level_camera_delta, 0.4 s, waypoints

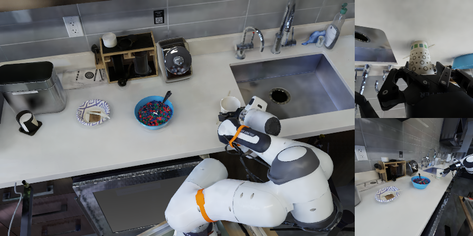R 225 1123 880, -29 64 71, -93 -2 -37, 88. Camera 1197, 0 80 60, 100 0 0

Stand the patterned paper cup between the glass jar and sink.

R504502505500503499501
